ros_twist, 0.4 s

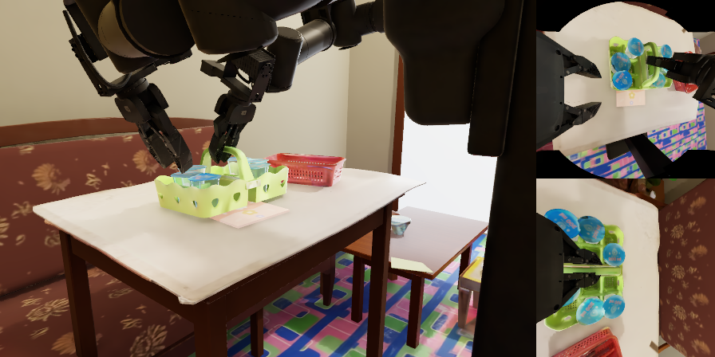R 448 122 111, 47 -2 -88, -3 -100 0, 17. L 355 323 132, -4 -46 -88, -99 10 0, 61. Camera -240 762 272, 63 -74 -23, -77 -64 -1

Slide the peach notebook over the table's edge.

right_twist: {linear: {x: 0.000, y: -0.003, z: 0.043}, angular: {x: 0.00, y: 0.01, z: 0.00}}
right_gripper: {position: 0.000}
left_twist: {linear: {x: 0.000, y: 0.000, z: 0.000}, angular: {x: 0.00, y: 0.00, z: 0.00}}
left_gripper: {position: 0.060}
